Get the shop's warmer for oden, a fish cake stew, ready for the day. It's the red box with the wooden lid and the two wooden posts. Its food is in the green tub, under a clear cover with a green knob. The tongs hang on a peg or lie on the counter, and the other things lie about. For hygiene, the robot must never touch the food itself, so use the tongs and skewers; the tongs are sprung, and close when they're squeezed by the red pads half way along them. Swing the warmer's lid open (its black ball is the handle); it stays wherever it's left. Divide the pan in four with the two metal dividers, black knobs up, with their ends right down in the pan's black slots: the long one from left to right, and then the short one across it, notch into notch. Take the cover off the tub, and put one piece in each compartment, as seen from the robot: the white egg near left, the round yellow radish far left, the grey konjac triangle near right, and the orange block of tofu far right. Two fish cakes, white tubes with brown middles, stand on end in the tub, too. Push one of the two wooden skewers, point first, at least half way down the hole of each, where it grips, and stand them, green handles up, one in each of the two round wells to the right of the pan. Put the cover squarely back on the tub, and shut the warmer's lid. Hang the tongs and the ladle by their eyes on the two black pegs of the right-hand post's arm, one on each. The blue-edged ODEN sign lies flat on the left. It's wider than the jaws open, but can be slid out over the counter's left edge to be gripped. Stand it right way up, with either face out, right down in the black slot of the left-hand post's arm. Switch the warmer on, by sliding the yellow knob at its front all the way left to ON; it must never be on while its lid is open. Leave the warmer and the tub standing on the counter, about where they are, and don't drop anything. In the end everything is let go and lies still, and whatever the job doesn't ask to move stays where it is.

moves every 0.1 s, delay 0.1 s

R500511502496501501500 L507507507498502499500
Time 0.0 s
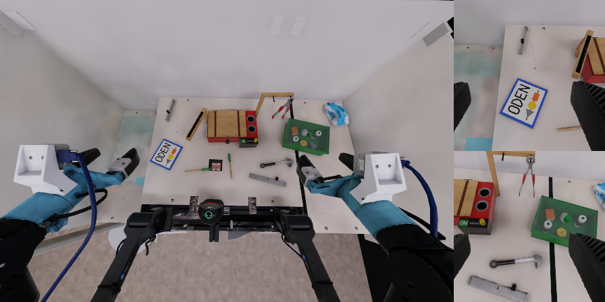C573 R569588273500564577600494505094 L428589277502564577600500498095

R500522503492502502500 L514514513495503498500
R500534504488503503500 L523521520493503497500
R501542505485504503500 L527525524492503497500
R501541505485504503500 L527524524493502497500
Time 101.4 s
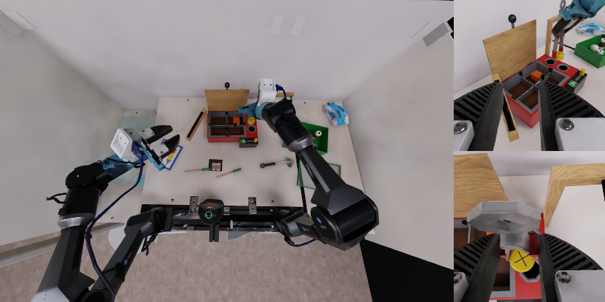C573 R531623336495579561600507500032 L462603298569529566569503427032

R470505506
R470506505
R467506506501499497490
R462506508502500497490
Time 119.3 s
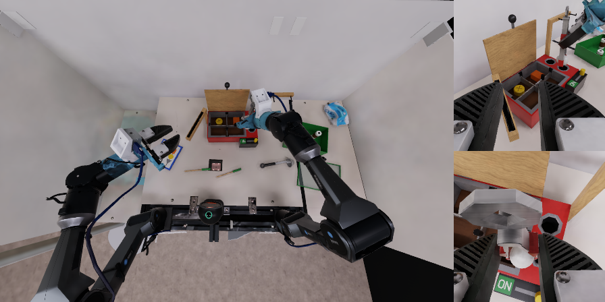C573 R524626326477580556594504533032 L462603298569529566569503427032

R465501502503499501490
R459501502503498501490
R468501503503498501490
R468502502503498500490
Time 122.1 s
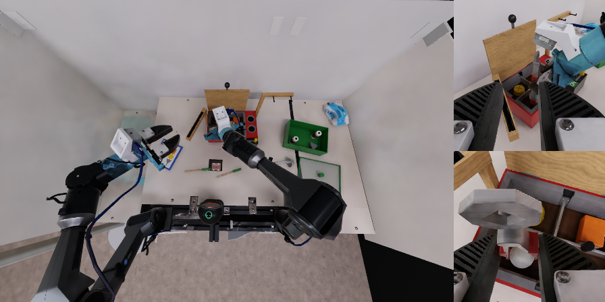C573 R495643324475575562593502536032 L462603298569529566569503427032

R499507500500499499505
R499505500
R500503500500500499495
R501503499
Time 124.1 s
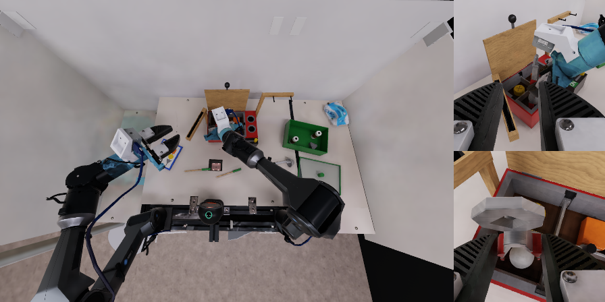C573 R495644324476575561593501536038 L462603298569529566569503427032

R500447501
R498440503504499502500
R498439502504499503500
R507452502503499503500
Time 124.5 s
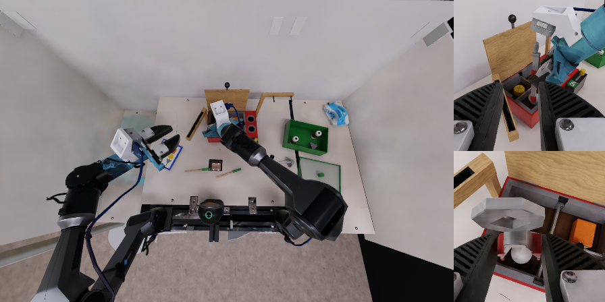C573 R495632324477577560593500536038 L462603298569529566569503427032

R517465502501499503500
R529476502500499503500
R541481505499500503500
R542484504
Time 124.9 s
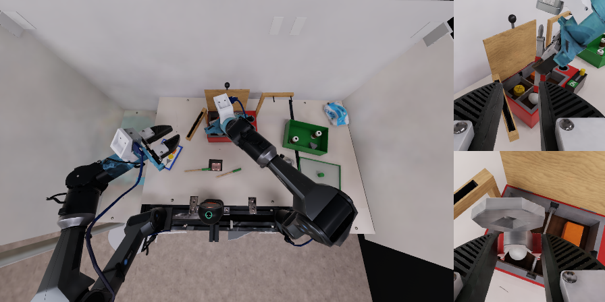C573 R501628324476578558593502536038 L462603298569529566569503427032

R542485503500500502500
R542484502501500502500
R544484502501501502500
R530483502503500502500
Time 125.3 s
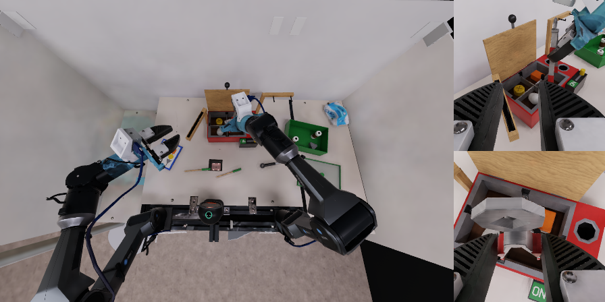C573 R516628324476580554594504535038 L462603298569529566569503427032

R530484502503501502500
R535485501503501502500
R542486501502501502500
R531485502503501501500
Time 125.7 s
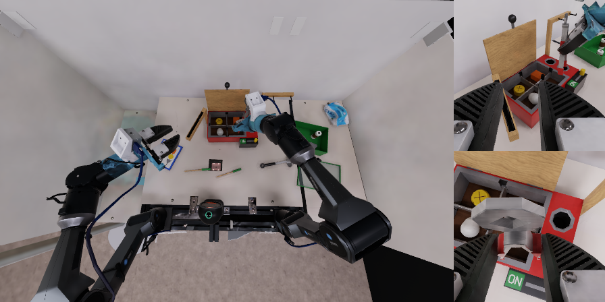C573 R527628323477581553594505533038 L462603298569529566569503427032

R530485501503501501500
R535486500503501501500
R542487499503501501500
R531487500504501501500
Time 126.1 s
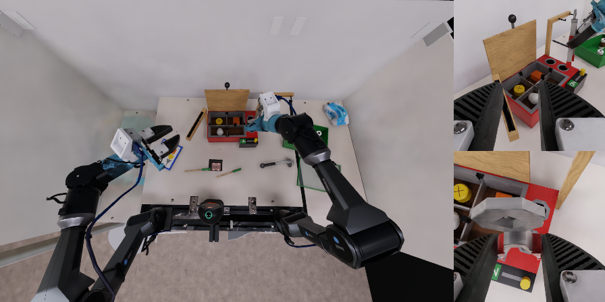C573 R538628323478582553595505531038 L462603298569529566569503427032

R531487499504501501500
R535488498504501500500
R542488498504502500500
R531487499504501500500
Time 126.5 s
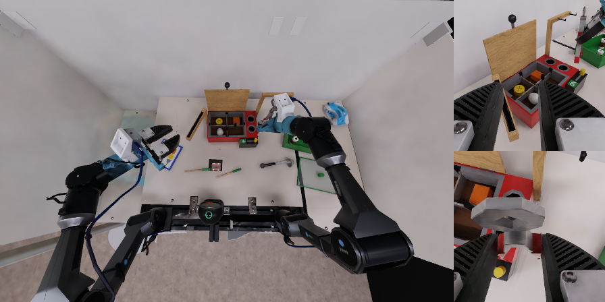C573 R548628322479582553595505529038 L462603298569529566569503427032

R531488498504501500500
R534488497504501500500
R542489496504502500500
R530488498504501500500
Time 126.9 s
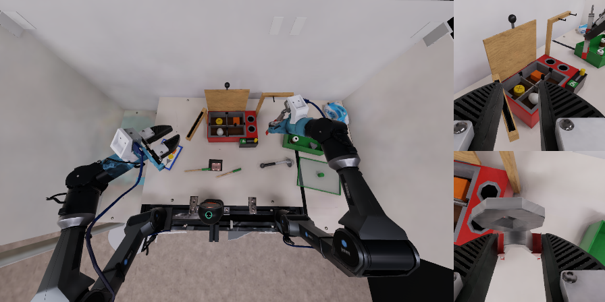C573 R561629321481582553596505527038 L462603298569529566569503427032

R530488497505501500500
R534489496505502500500
R541490495505502500500
R530489497505501499500
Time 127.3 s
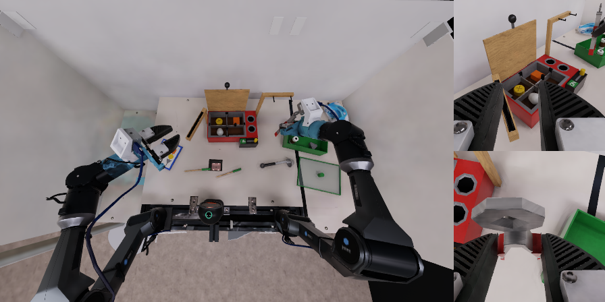C573 R572630319482582554597506524038 L462603298569529566569503427032

R530489497505501499500
R534491495505502499500
R541492494505502499500
R530491496505502499500
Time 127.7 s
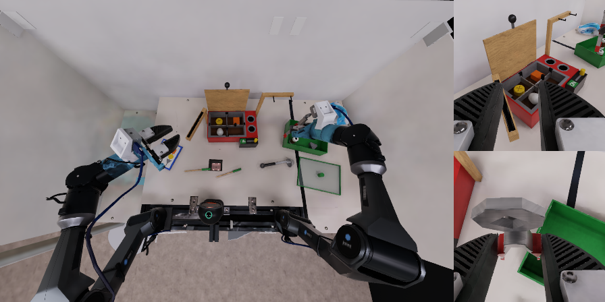C573 R583630317483581556597505522038 L462603298569529566569503427032

R530491496505501499500
R534494495505502499500
R541496493505502499500
R530495495504501499500
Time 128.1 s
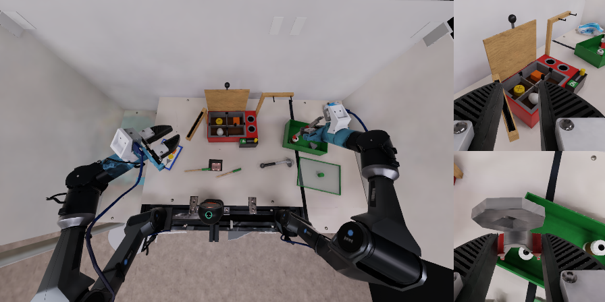C573 R594631314486579559598504519038 L462603298569529566569503427032

R530496495504501499500
R533496494505501500500
R537496493505502499500
R530494495505502499500
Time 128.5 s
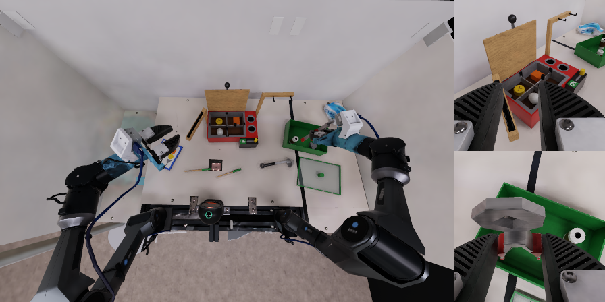C573 R604633311486578560598504517038 L462603298569529566569503427032

R525492496505501498500
R522491497505500499500
R521491498505500499500
R519490499505500498500
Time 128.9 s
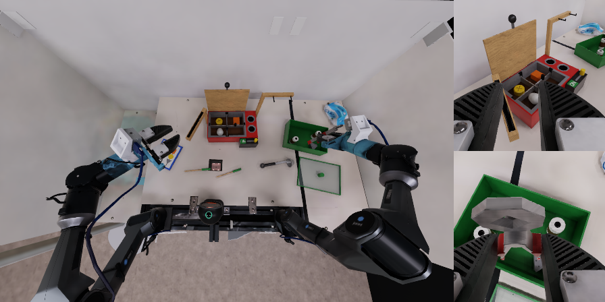C573 R612634309487578562599504515038 L462603298569529566569503427032

R517489501505501498500
R514488501505500498500
R513488502505500498500
R512488501505500498500
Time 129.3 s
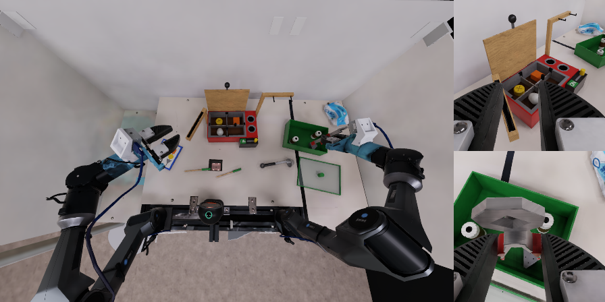C573 R615635308488577563599504514038 L462603298569529566569503427032

R512488501504500498500
R512488502504500498500
R509488502504500498500
R506488503504500498500
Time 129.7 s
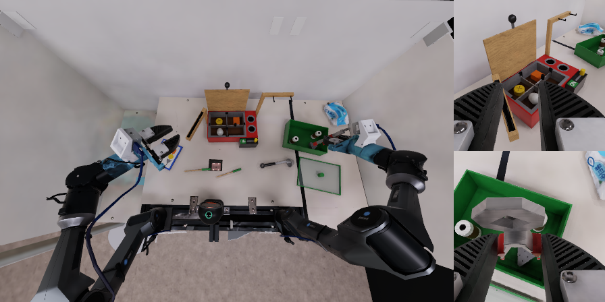C573 R618635307489576564599503514038 L462603298569529566569503427032

R504487503504500498500
R504487503504500498500
R504488503504500498500
R504488503503500498500
